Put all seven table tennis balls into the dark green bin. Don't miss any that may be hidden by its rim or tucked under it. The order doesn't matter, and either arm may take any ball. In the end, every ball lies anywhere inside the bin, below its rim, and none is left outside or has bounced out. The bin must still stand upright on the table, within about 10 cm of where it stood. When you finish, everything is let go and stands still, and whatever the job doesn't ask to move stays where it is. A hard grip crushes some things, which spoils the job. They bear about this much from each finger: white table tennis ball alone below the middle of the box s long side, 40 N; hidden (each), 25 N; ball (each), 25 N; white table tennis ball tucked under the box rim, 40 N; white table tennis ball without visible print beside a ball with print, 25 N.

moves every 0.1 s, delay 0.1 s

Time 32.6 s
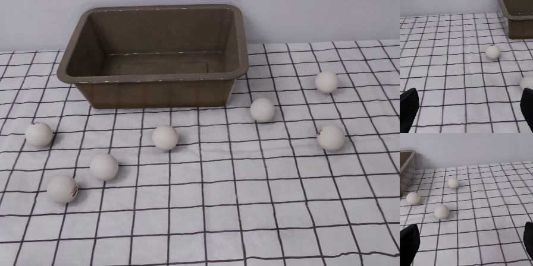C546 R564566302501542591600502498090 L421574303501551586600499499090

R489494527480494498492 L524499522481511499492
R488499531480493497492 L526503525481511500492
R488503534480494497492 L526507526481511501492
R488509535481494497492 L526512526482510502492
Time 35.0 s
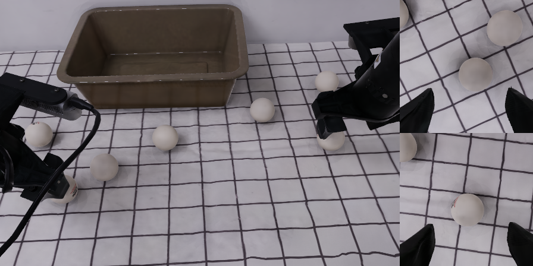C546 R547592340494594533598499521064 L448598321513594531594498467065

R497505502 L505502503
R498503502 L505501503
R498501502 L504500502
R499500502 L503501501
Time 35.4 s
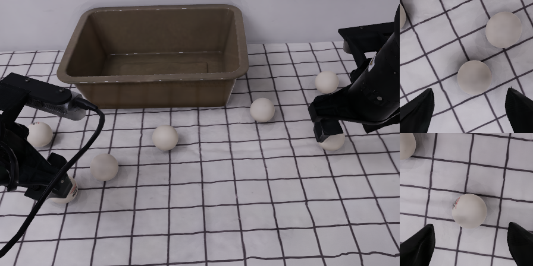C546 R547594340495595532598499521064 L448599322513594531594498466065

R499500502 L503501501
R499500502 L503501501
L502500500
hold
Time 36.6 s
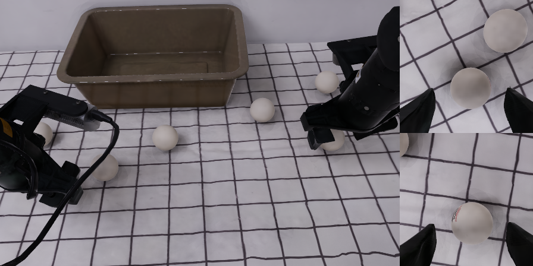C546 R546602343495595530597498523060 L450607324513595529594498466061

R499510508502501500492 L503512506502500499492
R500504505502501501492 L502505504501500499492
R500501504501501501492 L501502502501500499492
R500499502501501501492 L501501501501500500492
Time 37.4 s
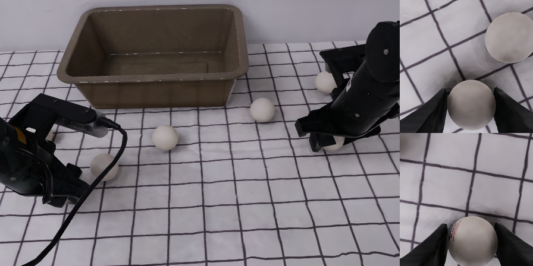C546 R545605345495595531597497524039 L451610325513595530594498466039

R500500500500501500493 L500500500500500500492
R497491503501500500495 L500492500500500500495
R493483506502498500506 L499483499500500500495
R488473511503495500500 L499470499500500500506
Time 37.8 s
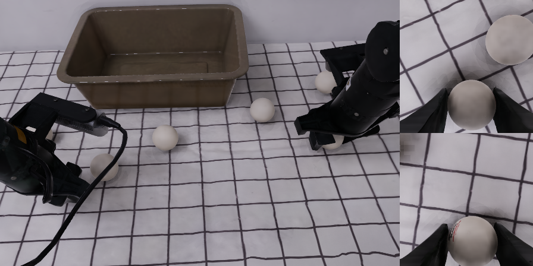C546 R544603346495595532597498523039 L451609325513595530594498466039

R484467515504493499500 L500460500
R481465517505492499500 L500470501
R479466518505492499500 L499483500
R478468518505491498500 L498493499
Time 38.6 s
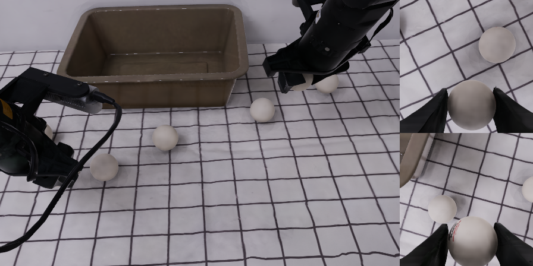C546 R531584359488590542594496535039 L452599325513594530594498465039

R475483522503492497500 L499497501
R474485523503492497500
R474486524504492498500
R472489524504491498500
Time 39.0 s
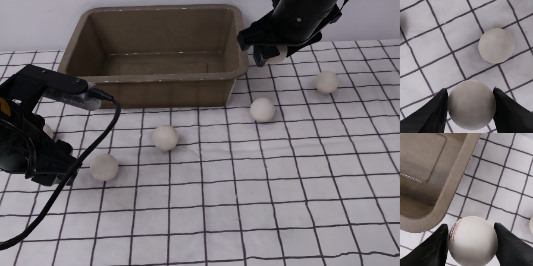C546 R522578368486588546591493541039 L452599325513594530594498465039

R472492524504491497500
R471498525504492497500
R471502525504492497500
R472507525504492497500
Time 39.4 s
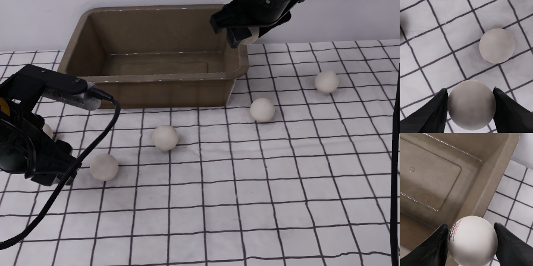C546 R512577376483585549587490548039 L452599325513594530594498465039

R472511525504491497500
R473514524504491497500
R474517523505492497500
R475520521505492498500
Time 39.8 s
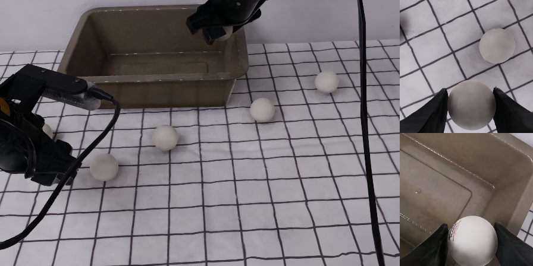C546 R503582385480583551583487554039 L452599325513594530594498465039

R475521522505492498500
R475521523506492499500
R477520521506492499500
R483513514505494500500
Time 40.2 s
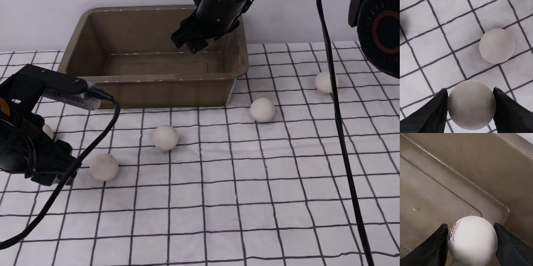C546 R497591391477581553579483559039 L452599325513594530594498465039

R485511511504495500500
R486508511504495500500
R487507511504495500500
R488507508503496500500
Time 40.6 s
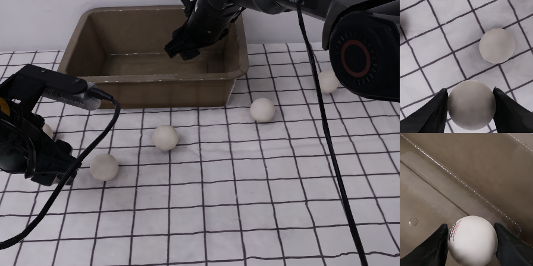C546 R493596395475580555576481562039 L452599325513594530594498465039

R491505506503497500500
R492503505503497500500
R492502505503497500500
R492501506503497500500
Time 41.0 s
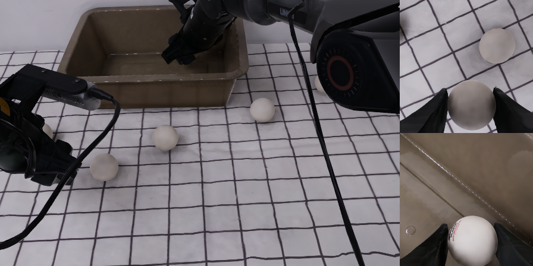C546 R491600396474579555574480564039 L452599325513594530594498465039

R492502505502497500500
R492502504502497500500
R494501502
R496499500
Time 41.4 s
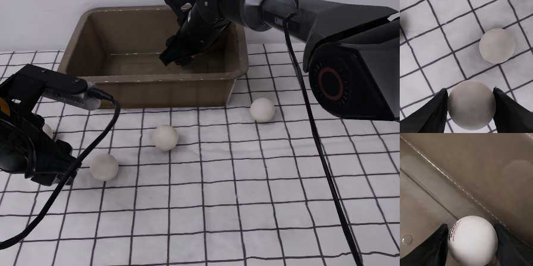C546 R490601398473578556573479565039 L452599325513594530594498465039

R497498500
R498497500
R498497500
R498497499
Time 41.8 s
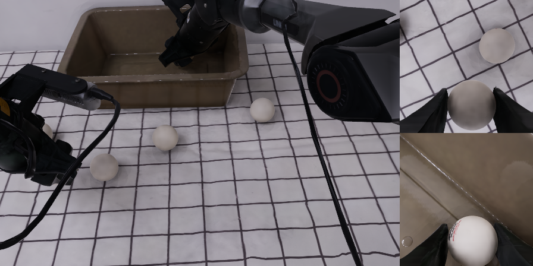C546 R490601398473578556573478565039 L452599325513594530594498465039

R498497499
R498498499
hold
hold
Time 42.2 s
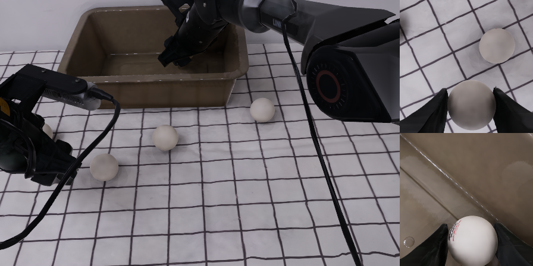C546 R489601398472578556572478565039 L452599325513594530594498465039

hold
hold
R501499500500500500514 L502494508
R501499500500500500512 L505488516501500499500
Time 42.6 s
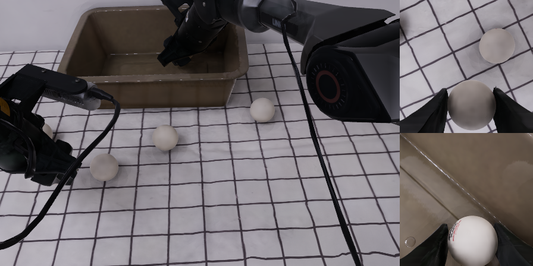C546 R489601398472578556572478566043 L452598326513594530594498465039

R504490499498503501507 L507483525502499499500
R509481497496506501500 L508483530502499499500
R515470495494510501500 L509486532
R520461495494513502500 L509487533500499500500
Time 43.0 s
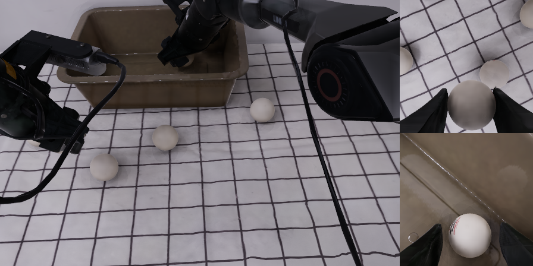C546 R490598396474580553575482564050 L455591336515592535594497466039

R527461493493515501500 L509489533501499500500
R532464492493515500500 L509490534
R539471491492515500500 L509490535501499500500
R543477491492516500500 L509491535501499499500
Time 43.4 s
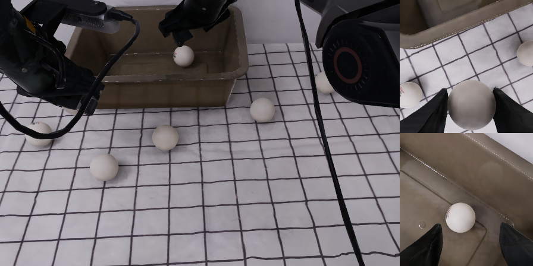C546 R496584393480584551583487554050 L459585348516591538594497466039

R547485489492516500500 L510492536
R549493487491516499500 L510493537501499499500
R550500486491515499500 L510496537
R551503485491515499500 L510500537501499499500
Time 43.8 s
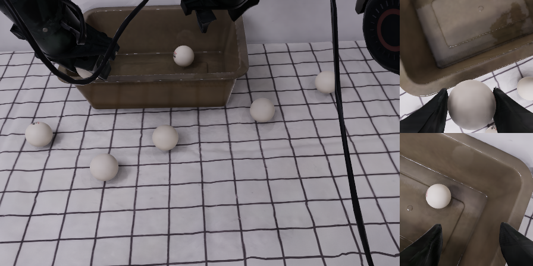C546 R508579390487588545591492542050 L462581362517590541594497467039

R550506485491516500505 L510505538501499500500
R550508485491516500505 L511510538501499500500
R549511485491516500507 L511515538501499499500
R548514484491515500505 L510518537501498499500
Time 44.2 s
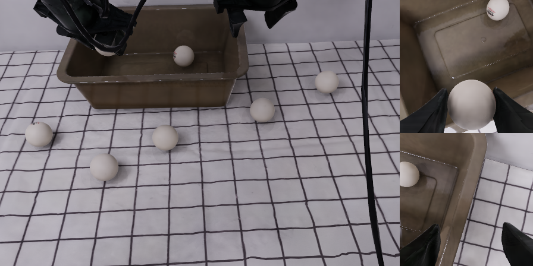C546 R522580385493592539596496528057 L466582375518588543594497467039

R546516484492514500506 L509521536501498499500
R544517484492513500500 L509524535501498499500
R541518486495509500500 L509527533501498499500
R538517488498506500500 L508529532501498499500
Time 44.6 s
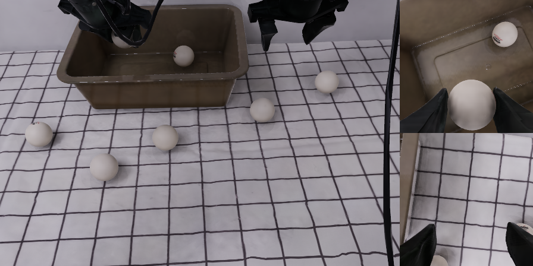C546 R535584380498595531599497516062 L470588387518587546595497468039

R536517489500503501500 L508530531502498499500
R532516491 L508529529502498499500
R523511495 L505522521
R518509496 L505519518502499499500
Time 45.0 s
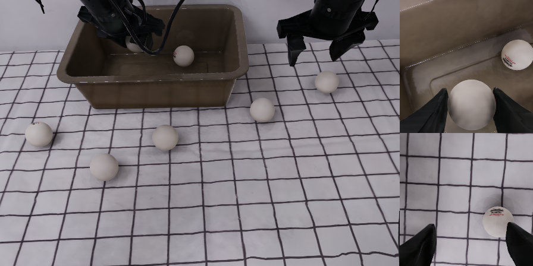C546 R544589377498595530599498513062 L472597396518586547595497470039

R515508496 L504517516
R515508496 L504517515502499499500
R515508497 L503516513
R513506498 L502514510
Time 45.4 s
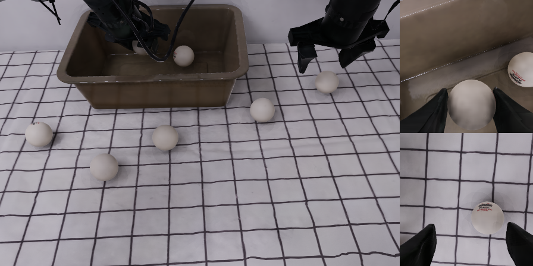C546 R548591375498595530599498514062 L473601400518585549595497470039

R511505498 L502511509501499499500
R509504498 L502511507
R509504498 L502511507
R510505498 L502512507501498499500
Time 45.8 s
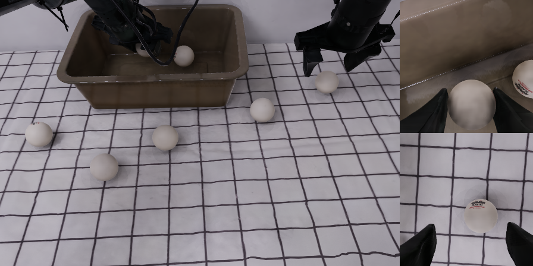C546 R549592375498595531599498514062 L474603402519585550595497469039

R510505498 L501512506
R509504498 L501510504
R507502499 L501506504
R505502499 L501504503
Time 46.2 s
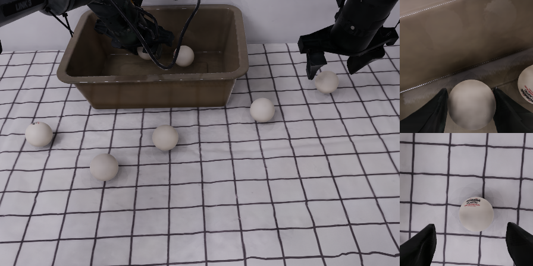C546 R551593374498595530599498514062 L474605403519585550595497471039

R505501499 L501504502
R505501499 L501505501
R505501499 L501505501
R504502500 L501504501
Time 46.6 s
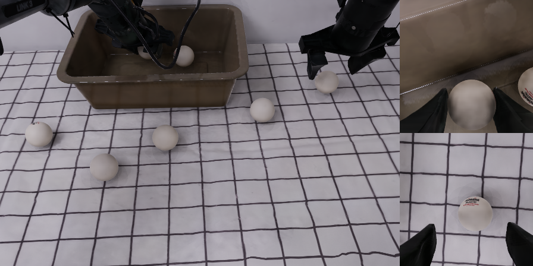C546 R551593374498595531599498513062 L474606404518584550596496471039

R503501500 L501502501
hold
hold
hold
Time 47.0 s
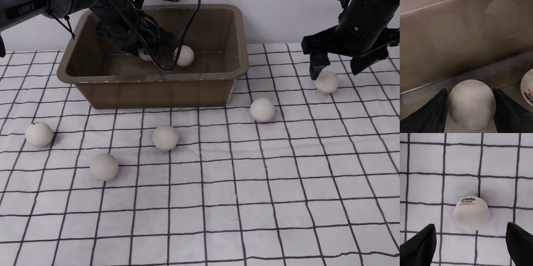C546 R552594374498595531599498513062 L474606404518584550596496471039

hold
hold
R500511505 L500500499500501500514
R499521511 L500499499500500500511
R499527514500501499495 L499491493499501500506
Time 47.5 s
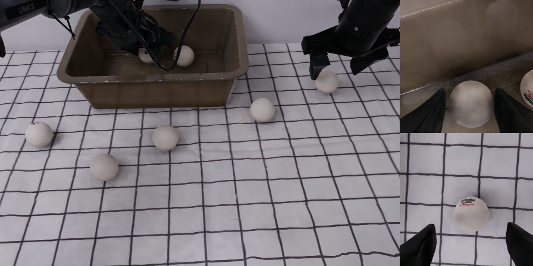C546 R552595375498595531599498513062 L474606404519584551596496471050

R499528514500501499495 L498484486498502501500
R499519511500501500492 L497475478497502501500
R499512509501500500492 L496468473497503501500
R499506507501500500492 L496468468496503502500
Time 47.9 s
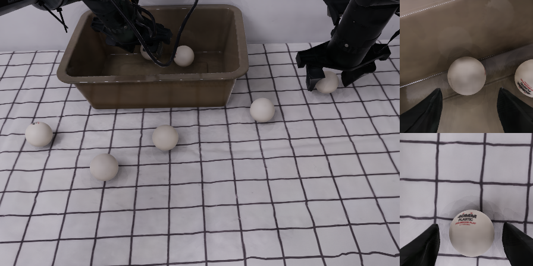C546 R552603378498595530599498513052 L473600400518585549596497471050

R499503505501500500492 L496470466496503502500
R499502504500501500492 L495475464495503501500
R499501503500501500492 L496478463495503502500
R499502503500500500492 L497482462495503502500
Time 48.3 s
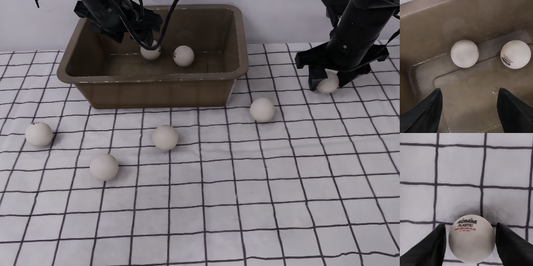C546 R551603379498595531599498513040 L470590391518587547595497469050

R499502502500500500492 L498485461495503501500
R499502501500500499492 L497488461495503501500
R500502501500501500495 L496491462496503501500
R493494501501499500495 L497494462496503501500
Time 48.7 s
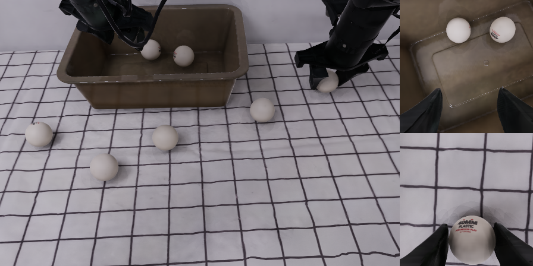C546 R551603379498595532599498512039 L469585380517589543594498467050

R487486502502497500506 L498496463496503501500
R479475503503495501500 L499499465497503501505
R473466504504494501500 L499501467497503500505
R469461504505493501500 L498503468497503500505
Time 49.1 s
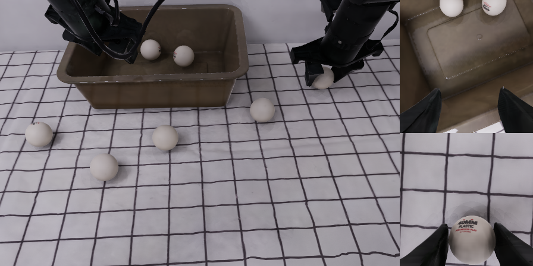C546 R547599380497594533599498515039 L467584369517590540594498465054

R467460504505493502500 L498505469498503500500
R465463503505493502500 L498506470498503500500
R464465503505493502500 L499506471498502500500
R462468503505493502500 L499507472498502500500
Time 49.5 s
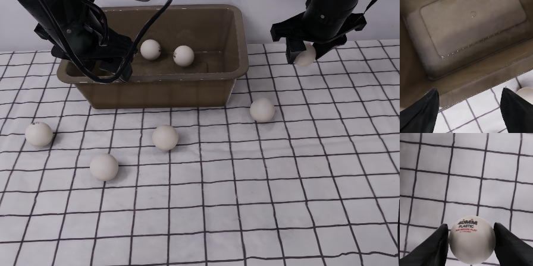C546 R537589382493592538597498522039 L466586360517591537593498463056

R460469503504493502500 L499507472498502500500
R459473504504493502500 L499507473498502501506
R458476504504493502500 L498507474497502501506
R457485504504494502500 L498508475497502500505
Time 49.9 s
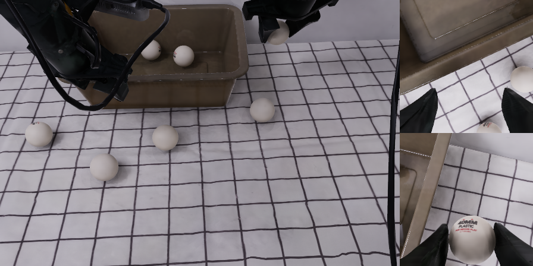C546 R525579385488589544595499530039 L465588352517592535592498461061

R456492503503494502500 L497508476
R455497503503494502500 L498508477498502500500
R456500503504494501500 L499508477
R457504504504494501500 L499509478498502501500
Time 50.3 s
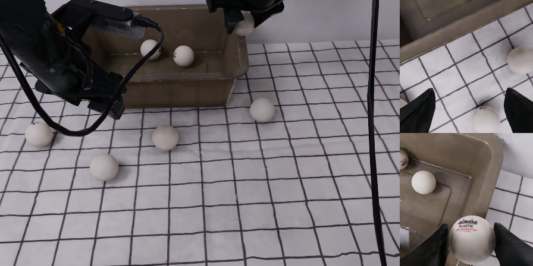C546 R511578386482587546593500536039 L463590346516593533592498461063

R457506505505494501500 L499509479
R458509507505494501500 L499509480498502500500
R458510507506494501500 L498509480
R460513507506493502500 L498509481498501501500
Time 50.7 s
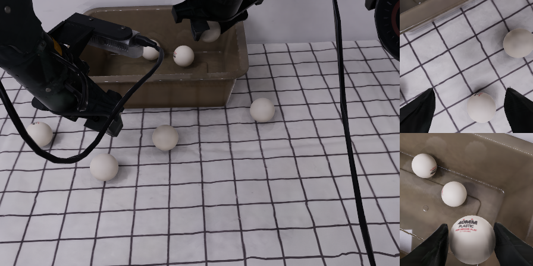C546 R497583388478585548591499542039 L463593341516593532591498459063

R461516507506493502500 L499509481
R463519507506493502500 L499509482498501500500
R466519506506494502500 L498508483
R475513503505495501500 L498506487498501500500
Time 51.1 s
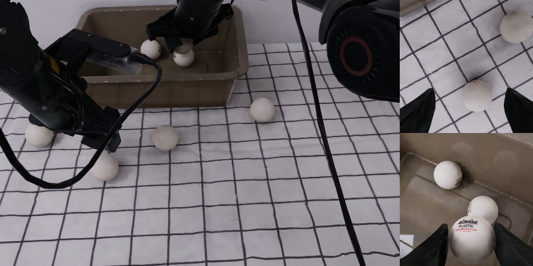C546 R486591390473582550588499548039 L462595336516594531591498459063

R480510503505495501500 L499505488
R483508503505496501500 L499505489
R484507504505496501500 L499505489
R485507503504496501500 L500505490499501500500
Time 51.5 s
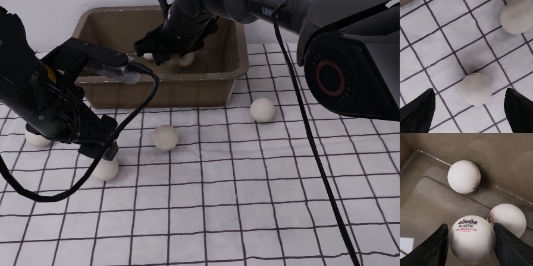C546 R481597390471581552586499550039 L462597334516594530591498459063

R487504502504496500500 L500504491
R489502502504496500500 L500503491
R490500501503497500500 L500503492
R490500501503497501500 L500503492
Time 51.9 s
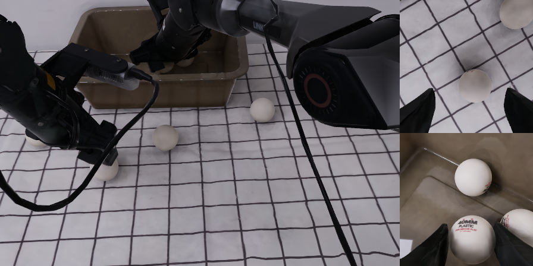C546 R479600391470580552585498552039 L462598333516594530591498458063

R491501501503497501500 L500503492
R491502501503497501500 L499503492498501501500
R492500500503498500500 L499502492
R493498500 L499502493
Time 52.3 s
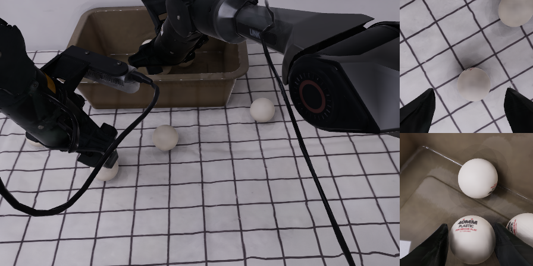C546 R478602391469579553584497554039 L462598333516594530591498458063

R494496499 L499502493
R495496499 L499502493
R496496499 L499502493
R496496500 L499502494
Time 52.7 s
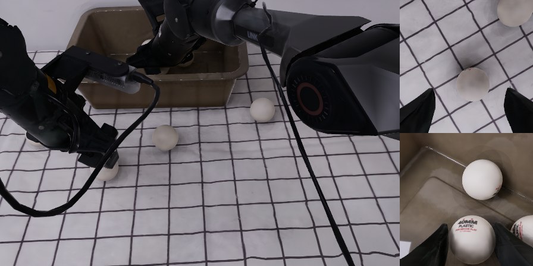C546 R477602391468578553584497554039 L462598332516594530590498457063

R497497500 L498501495
R498497500 L499501497
R499498501
hold
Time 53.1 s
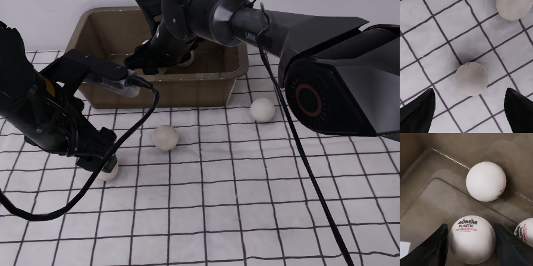C546 R476602391468578554584497555039 L462598331516595529590498457063

hold
hold
hold
hold
R501499500499500500514 L503512504
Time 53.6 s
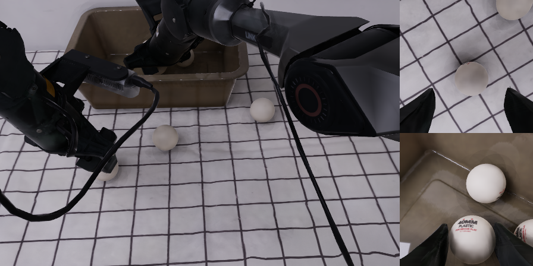C546 R476601391468578554584497555039 L462598331516595529590498457063

R501499499499500500512 L506524507
R505492496498500500506 L508529510500500499495
R510485492497501499500 L507530511500500499495
R516477487497502499500 L505522509501500499492
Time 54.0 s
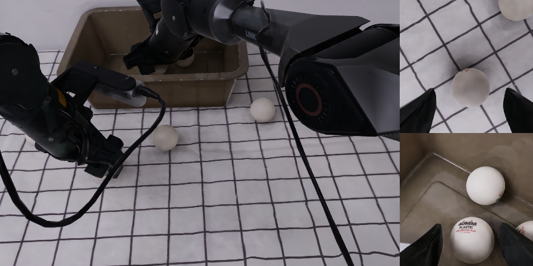C546 R477600390468578554584497555050 L463605333516595528591497458059

R521471484497503499500 L504515507501500500492
R526472482496504499500 L503508505501500500492
R529475483496504499500 L502505503501501500492
R532480483496504498500 L501504503501500500492
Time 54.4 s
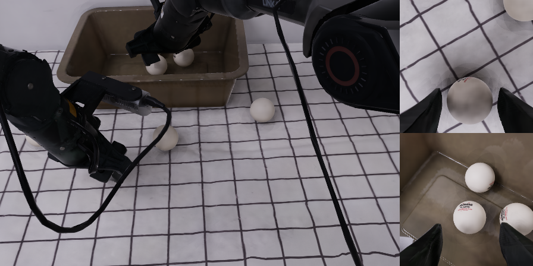C546 R482589385470580552585497553050 L464608334516595528591497458048

R533484482496504498500 L501503504501500500492
R533488481496504498500 L501504503500501500492
R532489481496504498500 L501504502500501500492
R531490482497504499500 L501503502500501500492
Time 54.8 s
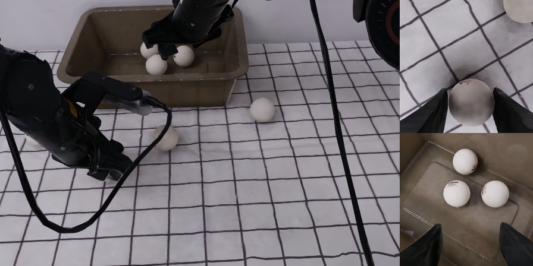C546 R490584378473582550586497551050 L464608334516594529590498457039

R530491483498503499500 L500503502500500500495
R529492483498503499500 L500494506500501500495
R528493484498503499500 L500485510501502501506
R527494484498503500505 L500474515501503502500
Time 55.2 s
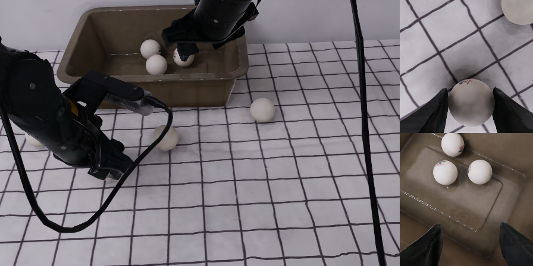C546 R499581373476584548588497548050 L465608335516594529590498456039

R526495485498503500505 L500465519502504502500
R526497485498503500506 L498460523503505503500
R525498485498503499500 L498457524504506503500
R523499485498502500500 L498458526504506503500
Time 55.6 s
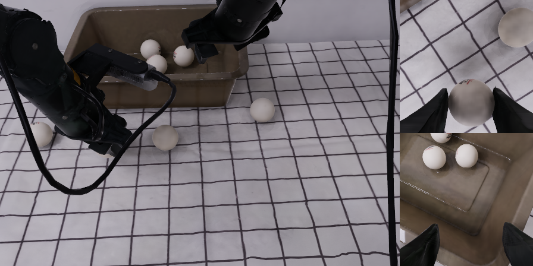C546 R506579368478585548589497546057 L466599342516594529588500452039

R522500485498502500500 L498459527503506503500
R522501486498502500500 L497461530503506503500
R521503486498502500500 L497465531503506503500
R520505487498502500505 L496474533502506504500
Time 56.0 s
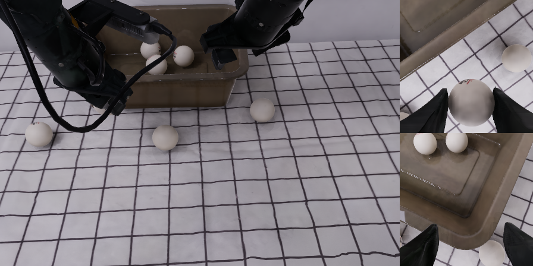C546 R512579363480586546589497545057 L466587352516594532584504446039

R520506487498502500505 L496479535502506504500
R519508488498502500500 L496485537502505504500
R517509488498502500500 L496490538502505504500
R515511490 L497497539502505503500
